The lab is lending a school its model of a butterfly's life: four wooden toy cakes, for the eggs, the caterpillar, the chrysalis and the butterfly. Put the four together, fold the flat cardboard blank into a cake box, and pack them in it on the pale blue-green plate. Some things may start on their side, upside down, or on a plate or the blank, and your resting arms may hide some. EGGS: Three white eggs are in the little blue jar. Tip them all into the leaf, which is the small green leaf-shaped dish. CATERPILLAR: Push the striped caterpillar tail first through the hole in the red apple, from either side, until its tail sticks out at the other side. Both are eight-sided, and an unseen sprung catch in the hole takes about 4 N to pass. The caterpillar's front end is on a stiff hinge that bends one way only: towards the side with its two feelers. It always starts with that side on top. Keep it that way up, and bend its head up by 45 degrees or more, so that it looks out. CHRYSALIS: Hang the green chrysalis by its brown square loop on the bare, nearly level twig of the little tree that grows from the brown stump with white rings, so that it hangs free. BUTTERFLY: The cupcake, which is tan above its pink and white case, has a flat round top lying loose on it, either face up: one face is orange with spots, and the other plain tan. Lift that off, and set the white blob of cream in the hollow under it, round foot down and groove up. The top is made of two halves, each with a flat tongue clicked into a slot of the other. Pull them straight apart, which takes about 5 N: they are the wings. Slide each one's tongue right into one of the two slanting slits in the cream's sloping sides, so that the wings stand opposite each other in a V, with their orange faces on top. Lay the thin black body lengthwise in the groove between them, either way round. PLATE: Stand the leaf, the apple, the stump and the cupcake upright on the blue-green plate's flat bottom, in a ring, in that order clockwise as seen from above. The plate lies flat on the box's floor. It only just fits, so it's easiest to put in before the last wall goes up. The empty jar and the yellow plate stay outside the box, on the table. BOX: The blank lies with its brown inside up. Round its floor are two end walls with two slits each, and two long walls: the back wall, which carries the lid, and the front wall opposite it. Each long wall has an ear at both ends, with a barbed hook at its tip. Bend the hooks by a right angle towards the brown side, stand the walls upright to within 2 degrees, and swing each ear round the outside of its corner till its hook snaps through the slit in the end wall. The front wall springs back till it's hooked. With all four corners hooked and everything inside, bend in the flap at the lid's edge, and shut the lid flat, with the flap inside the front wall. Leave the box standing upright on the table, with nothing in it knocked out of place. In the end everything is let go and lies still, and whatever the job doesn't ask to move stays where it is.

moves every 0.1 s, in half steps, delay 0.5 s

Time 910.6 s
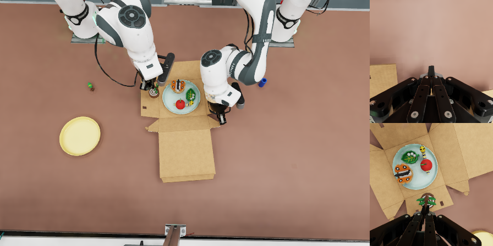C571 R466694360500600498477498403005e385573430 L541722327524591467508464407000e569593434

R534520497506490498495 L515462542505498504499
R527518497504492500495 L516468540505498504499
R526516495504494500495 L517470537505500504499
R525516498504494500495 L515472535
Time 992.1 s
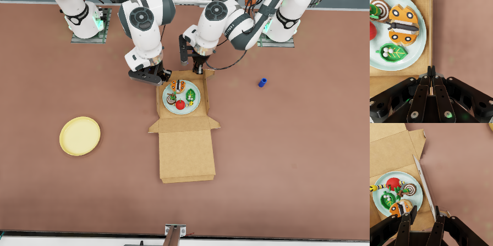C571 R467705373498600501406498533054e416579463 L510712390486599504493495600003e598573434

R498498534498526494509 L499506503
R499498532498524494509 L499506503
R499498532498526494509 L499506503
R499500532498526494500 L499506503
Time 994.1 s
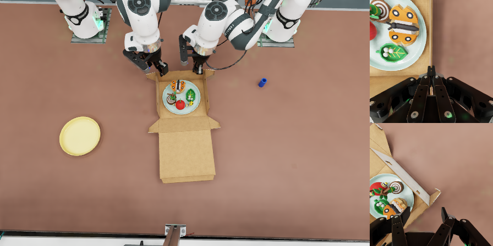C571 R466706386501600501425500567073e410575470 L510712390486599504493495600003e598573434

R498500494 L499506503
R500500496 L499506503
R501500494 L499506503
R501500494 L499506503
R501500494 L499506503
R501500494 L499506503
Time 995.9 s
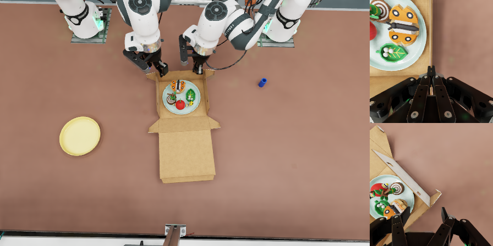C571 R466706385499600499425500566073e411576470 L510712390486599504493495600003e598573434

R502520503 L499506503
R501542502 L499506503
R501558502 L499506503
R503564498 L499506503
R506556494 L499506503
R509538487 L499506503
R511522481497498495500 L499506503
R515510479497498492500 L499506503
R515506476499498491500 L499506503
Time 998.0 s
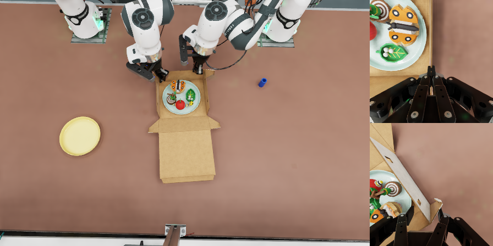C571 R465715382497600500412497548057e417581466 L510712390486599504493495600003e598573434

R511488502502460492491 L499506503
R512488504502462492495 L499506503
R513488501499462491491 L499506503
R512488504499462491500 L499506503
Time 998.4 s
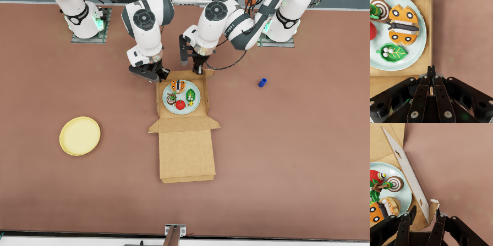C571 R465716381496600500405496530045e417580465 L510712390486599504493495600003e598573434

R512488504499460491492 L499506503
R510488505500460493500 L499506503
R510488505500470493493 L499506503
R510488505501480490500 L499506503
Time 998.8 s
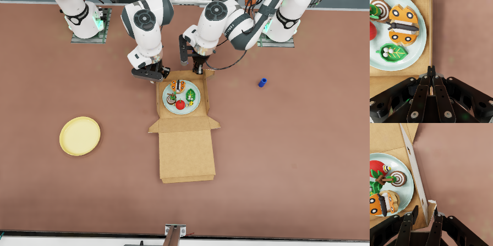C571 R465716381496600501401496516038e416580463 L510712390486599504493495600003e598573434

R510490505499488491500 L499506503
R510490505499492491500 L499506503
R510490505499492491500 L499506503
R510490505499494491500 L499506503
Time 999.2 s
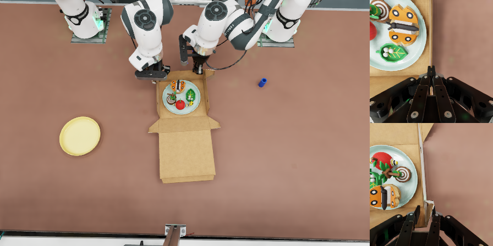C571 R465716381496600500400496499030e415579462 L510712390486599504493495600003e598573434

R507490507500494493500 L499506503
R503492508501496494500 L499506503
R499494510 L499506503
R498498508 L499506503
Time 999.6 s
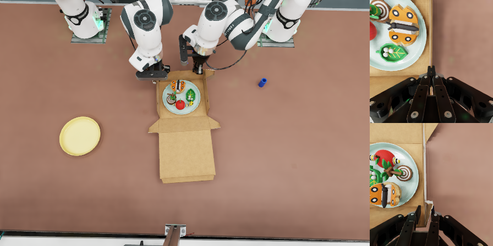C571 R465715381496600500400496497027e414579461 L510712390486599504493495600003e598573434

R493502504 L499506503
R491504501 L499506503
R492506498499502503479 L499506503
R492506498499502503479 L499506503
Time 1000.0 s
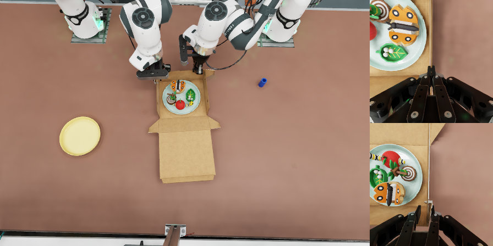C571 R466714381500600500400500494027e412577461 L510712390486599504493495600003e598573434

R493506497499502503479 L499506503
R498504497499502503493 L499506503
L499506503
L499506503
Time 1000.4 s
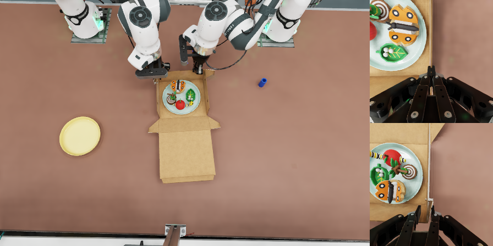C571 R466713382501600500400501494027e411576460 L510712390486599504493495600003e598573433

L499506503
L499506503
L499506503
L499506503
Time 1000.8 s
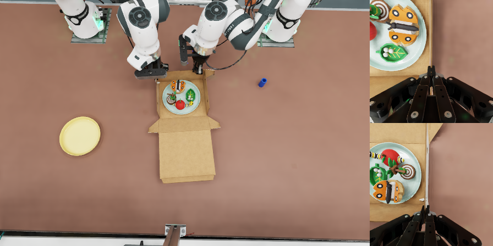C571 R465714382500600500400500494006e411576460 L510712390486599504493495600003e598573433

L499506503
R501502497499502503490 L499506503
R499502498 L499506503
R501502497 L499506503
R501502497 L499506503
R501502497 L499506503
R501502497 L499506503
L499506503
L499506503
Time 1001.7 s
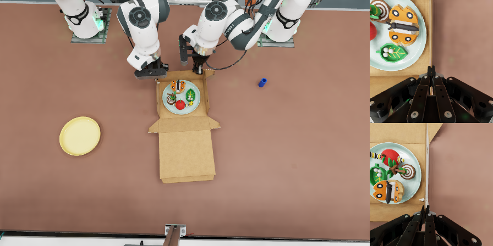C571 R465714382500600500400500494006e411576460 L510712390486599504493495600003e598573433

L499506503
L499506503
L499506503
L499506503
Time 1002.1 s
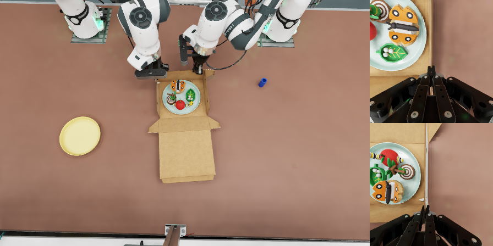C571 R465714382499600501400499495006e411577460 L510712390486599504493495600003e598573433

L499506503
L499506503
L499506503
L499506503
L499506503
L499506503
L499506503
L499506503
L499506503
L499506503
L499506503
L499506503
L499506503
L499506503
L499506503
L499506503
L499506503
L499506503500500500516
L499506503500500500516
L499506503500500500516
L499500498498498501505
L497490492
L499484491
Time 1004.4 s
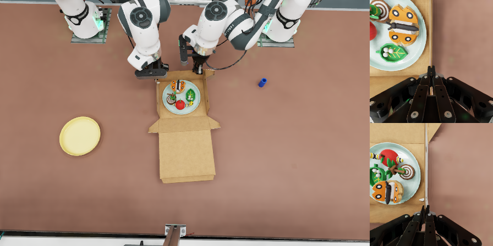C571 R465714382499600500400499495006e412577461 L510712391486599505493494600009e598573433

L503484493
L507488496
L508490497
L509490499
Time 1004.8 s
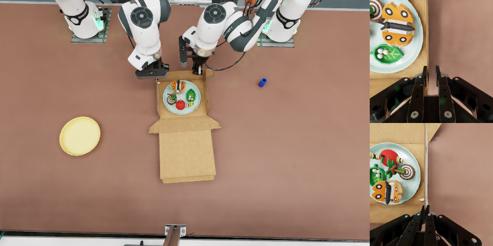C571 R465714382499600500400499495006e412577461 L510715392486599506494493600019e597574432

L508492502
L508494505
L509498506
L513476506
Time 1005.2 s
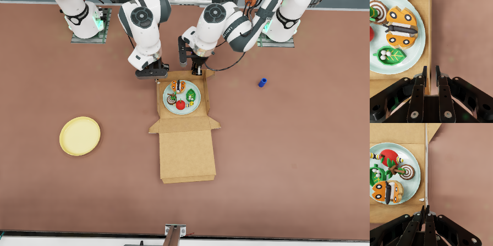C571 R465714382499600500400499495006e412577461 L509714390485599505493494600019e597574432

L517454504
L533444500499500491523
L551442498499500484523
L567470497498500478540
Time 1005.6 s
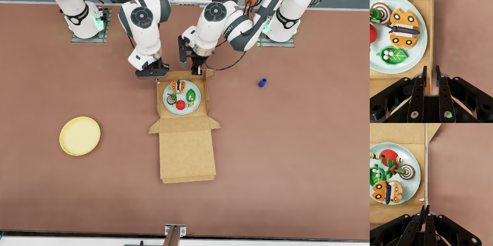C571 R465714382499600500400499495006e412577461 L509712390485599504493495600019e598573434

L576498496494500473540
L557514499499456479529
L531518504501410487517
L510512505504378495500
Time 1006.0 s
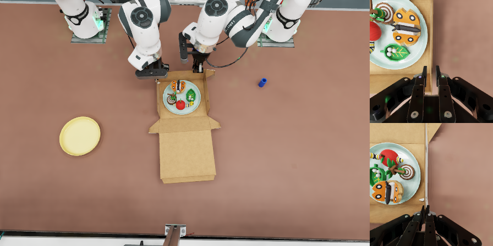C571 R465714382499600500400499495006e412577461 L512707390488599503493496600032e600571437

L503506505503364498500
L500504504503360498500
L500504504504358500500
L499502506504356500500
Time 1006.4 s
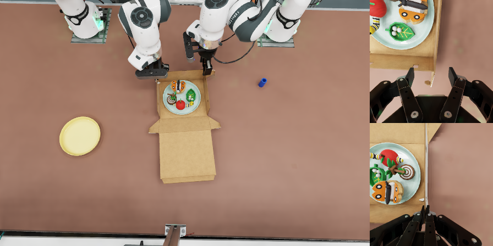C571 R465714382499600500400499495006e412577461 L521706389499600499466500594072e603569440

L498502504506354501500
L496500505507354503500
L494500506507354503500
L493500507507354503500
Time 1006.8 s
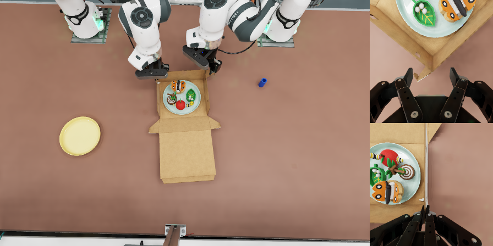C571 R465714382499600500400499495006e412577461 L522706389500600498411501546072e602569441

L491500508505354504500
L491500508507398503500
L491500508507442503500
L490500506508476505500
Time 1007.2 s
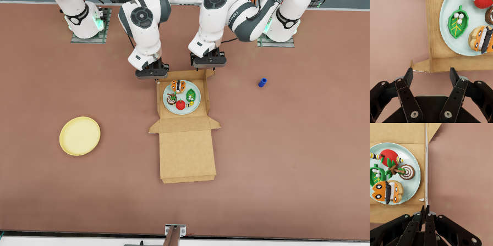C571 R465714382499600500400499495006e412577461 L522706388501600497402501480072e601569442

L492500505507488503500
L490522506507494503500
L490542506507496503500
L492560505
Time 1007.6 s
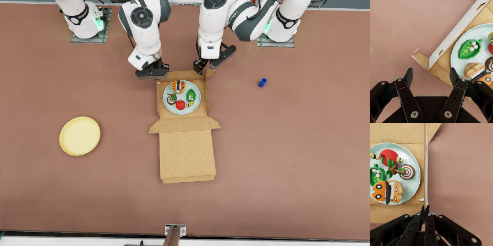C571 R465714382499600500400499495006e412577461 L523706388502600497431499428072e601569442

L491572504
L488570503
L488556496
L486538490
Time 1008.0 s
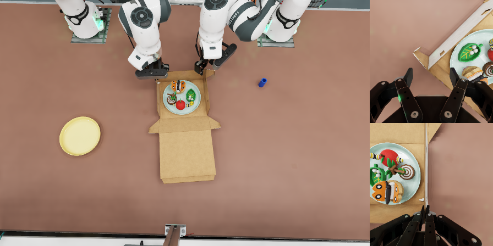C571 R465714382499600500400499495006e412577461 L523707389501600498433500425072e600569441

L486524483
L485518476
L484514479501512502500
L483514485501522502500
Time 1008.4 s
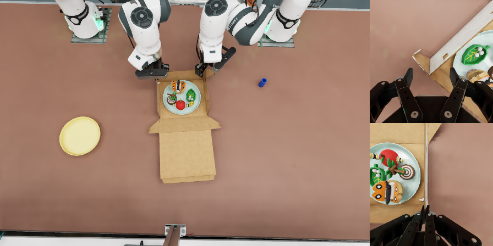C571 R465714382499600500400499495006e412577461 L523713389501600499434500425072e599570440

L485514488503532501492
L486514490503538501492
L488512489503540501485
L488512489503540501492
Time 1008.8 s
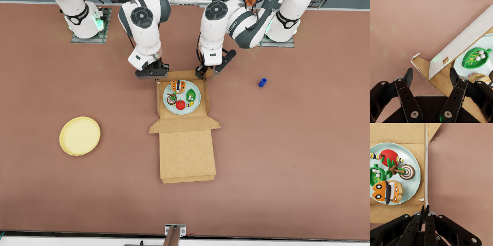C571 R465714382499600500400499495006e412577461 L524714387501600499434500425072e598571439

L488512489503542501487
L488512489503542501494
R498502501 L490510488503542501490
R498502501 L489510486503542501495
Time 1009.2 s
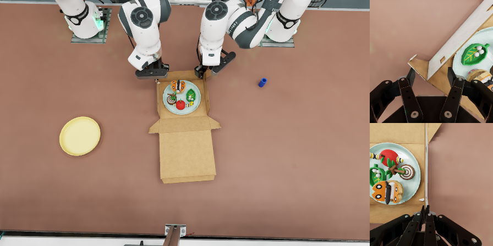C571 R465714382499600500400499495006e412577461 L523714387501600499425500434064e598571439

R497502502 L489510486503542501491
R497502502 L489510486502542499495
R497502502 L489510486502542499491
R497502502 L489510486502542499495
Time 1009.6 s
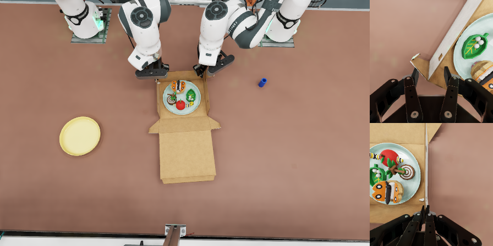C571 R465714381499600500400499495006e412577461 L523714387500600499413500450049e598571438

R497502502 L489508486502542499491
R497502502 L489508486502542499500
R497502502 L489508486502542499492
R497502502 L487508487502542499500
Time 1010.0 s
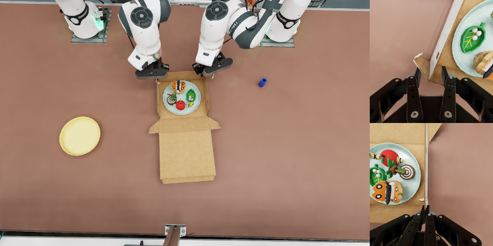C571 R465714381499600500400499495006e412577461 L523714387500600499407499464042e598571438

R497502502 L489508486502532499493
R497502502 L487508487502522499500
R497502502 L487508487502516499500
R497502502 L487508487502512499500
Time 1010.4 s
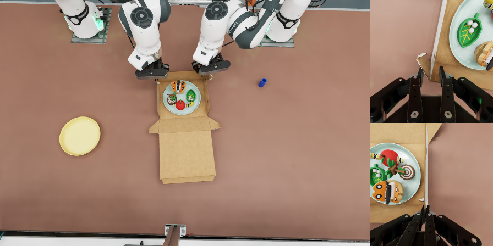C571 R465714381499600499400499495006e412577461 L523713387500600499402499480033e598571438

R497502502 L487508487502512499500
R497502502 L487508487502510499500
R497502502 L487510487503508501500
R498502504 L488510489
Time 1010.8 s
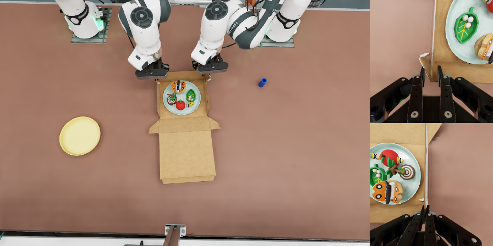C571 R465714381499600499400499495006e412577461 L523713387500600499401500489026e599571438

R498502504 L493510493
R498502504 L496508498
R498502504 L504504502
R498502504 L509500503
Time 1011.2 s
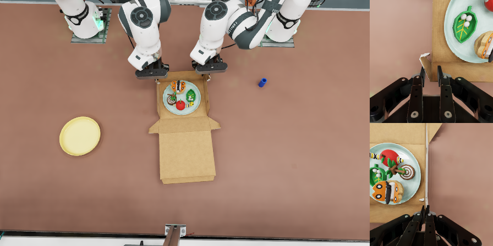C571 R465714381499600499400499495006e412577461 L522713386500600499400500493026e598572437

R498502504 L508498505500500500479
R498502504 L508498505500500500479
R498502504 L508498505500500500480
R498502504 L500498504498500501495
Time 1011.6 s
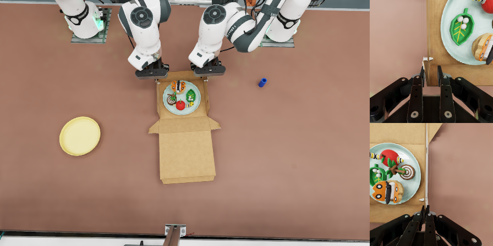C571 R465714381499600499400499495006e412577461 L521715385500600500400500494026e597572435

R498502504 L499496506
R498502504 L499496506
R498502504 L499496506
R498502504 L499496506
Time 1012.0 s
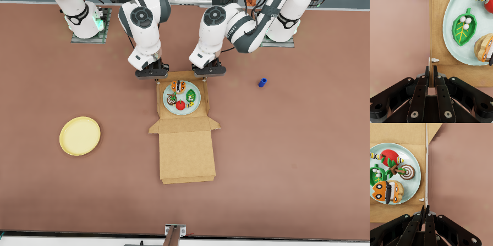C571 R465714381499600499400499495006e412577461 L523715385501600501400501495006e597572435

R498502504 L499496506
R498502504 L499496506
R498502504 L499496506
R498502504 L499496506499498503493
R498502504 L499496506499498503493
R498502504 L499496506499498503493
R498502504 L499496506
R498502504 L499496506
R498502504 L499496506
R498502504 L499496506
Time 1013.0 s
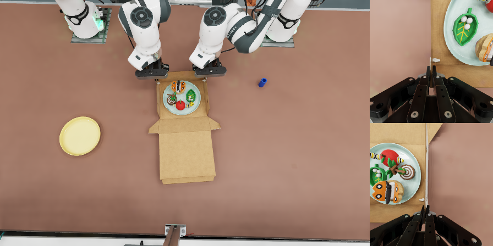C571 R465714381499600499400499495006e412577461 L523715385501600500400501495006e598572435

R498502504 L499496506
R498502504 L499496506
R498502504 L499496506
R498502504 L499496506
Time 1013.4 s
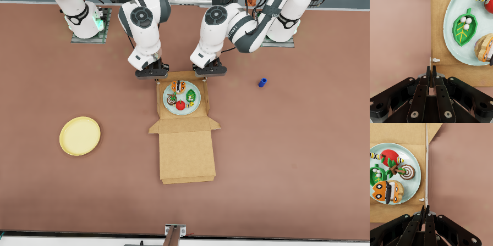C571 R465714381499600499400499495006e412577461 L523715385500600500400500495006e598572435

R498502504 L499496506
R498502504 L499496503
R498502504
R498502504
R498502504
R498502504
R498502504
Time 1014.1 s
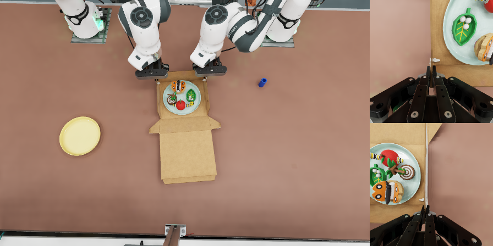C571 R465714381499600499400499494006e412577461 L523715385500600500400500494006e598572436

R498502504
R498502504
R499502506
R499502506
R499502506
R499502506
R499502506
R499502506
R499502506
R499502506
R499502506
R499502506
R499502506
R499502506
R499502506
R499502506
R499502506
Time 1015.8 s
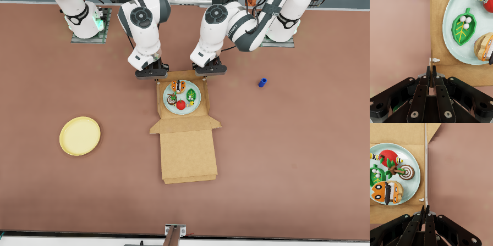C571 R465714381499600499400499494006e412577461 L523714386500600500400500494006e598572436

R499502506
R499502506
R500502504
R499502506
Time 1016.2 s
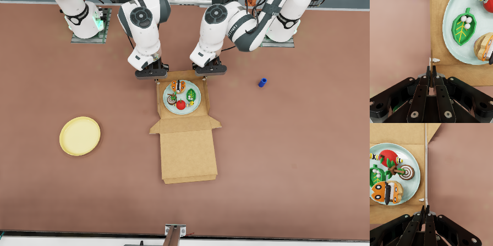C571 R465714381499600499400499494006e412577461 L523714386500600500400500494006e598572436

R499502506
R499502506
R500502504
R500502504
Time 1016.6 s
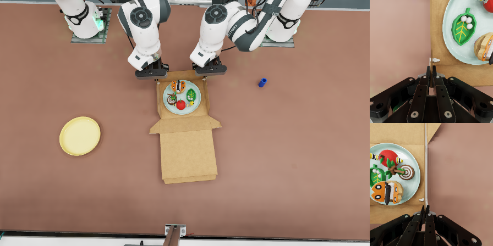C571 R465714381499600499400499494006e412577461 L523714386500600500400500494006e598572436

R500502504
R500502504
R499502506
R500502504502500499520
R499502506502500499520
R499502506502500499520
R503500505502500499510
R508492505
R511490502
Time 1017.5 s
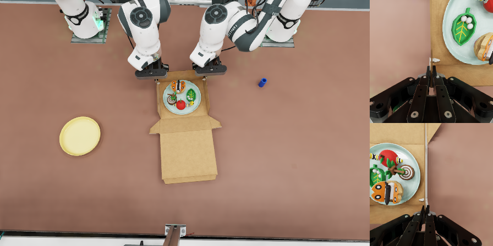C571 R465714381499600499400499494011e412577461 L523714386500600500400500494006e598572436

R510488501
R510488501
R508490502
R505492504
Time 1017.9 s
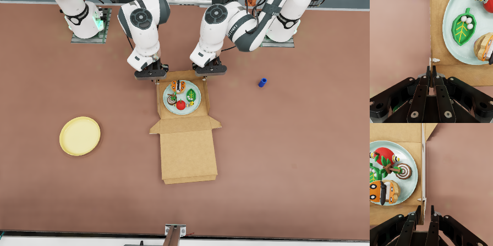C571 R464715381498600499400498494026e412577461 L523714385500600500400500494006e598572436

R502494506
R500466507
R499438506
R499404491503500493500
R495382477502500489500
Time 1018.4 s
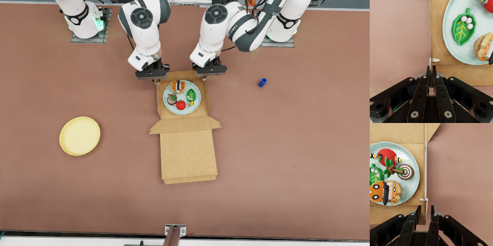C571 R465715381499600499400499494026e412577461 L523714385500600500400500494006e598572436

R494370457503500479500
R491366442504500473500
R492372424504496466500
R493378414504494462500
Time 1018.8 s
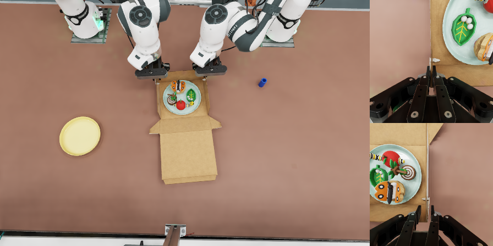C571 R466707379502600499400502493026e407574460 L523714385500600500400500494006e598572436

R495406411504492462500
R500430415502494463500
R504454421501494468500
R510476420499494469504
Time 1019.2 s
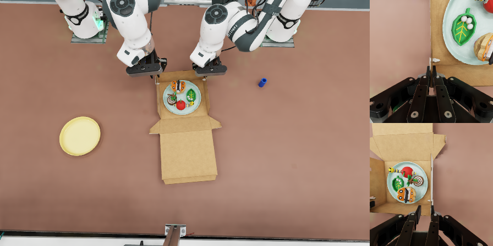C571 R466688369518598500402518493026e395568456 L523714385500600500400500494006e598572436

R514492415499494469500
R511506414499496477500
R509522406499496477500
R511532403499496477500
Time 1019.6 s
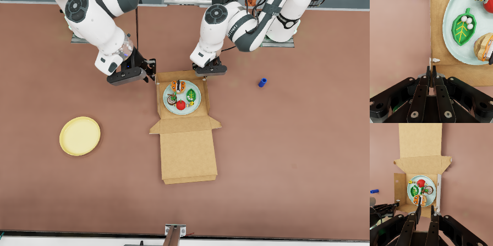C571 R465675356538593502408538492026e389567451 L523714385500600500400500494006e598572436

R511538410500496478500
R510550408500496478500
R512560407502496477500
R512564411501494476500
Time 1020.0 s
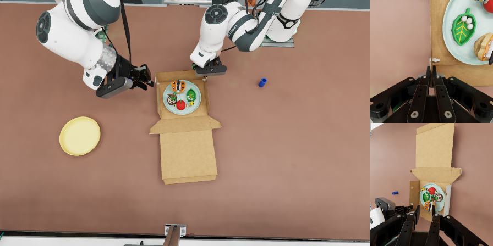C571 R466670343558581503419558490030e392570445 L523714385500600500400500494006e598572436

R510580415500494478500
R510594420501496480500
R511602424503496482500
R510590446504496488500
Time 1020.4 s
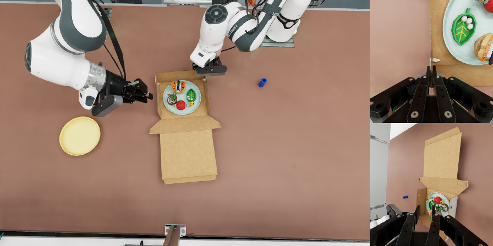C571 R466671332570572503429570488030e398576437 L523714385500600500400500494006e598572436

R510596453505496490500
R511602457505496490500
R511610457504496488500
R508598469505496492500
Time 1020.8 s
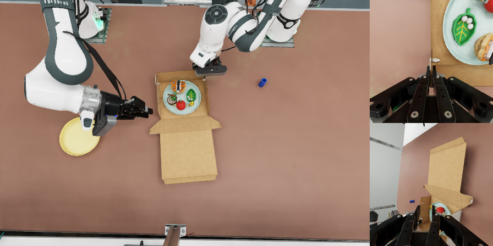C571 R466678320580560503441579486030e402585425 L523714385500600501400500494006e598572436

R506606468505496492500
R507606470505496492500
R507606470503496491500
R504602473505496492500
